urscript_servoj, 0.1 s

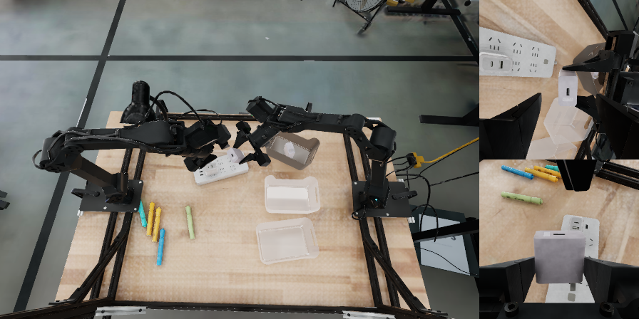R joints -26 115 87 -27 -38 138, 122 33 140, -35 68 -65, 88 47 2, 51. L joints 12 83 71 -41 -12 -106, 105 90 207, 32 -53 -79, 40 -68 62, 56. Camera -262 26 923, 43 0 -90, 2 -100 1
servoj([-0.4570, 2.0057, 1.5262, -0.4743, -0.6693, 2.4061]) # right
rq_move(92) # right
servoj([0.2091, 1.4471, 1.2415, -0.7242, -0.2114, -1.8465]) # left
rq_move(77) # left

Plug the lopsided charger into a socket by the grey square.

rq_move(224) # right
servoj([0.2244, 1.4639, 1.2146, -0.6671, -0.1933, -1.8409]) # left
rq_move(81) # left
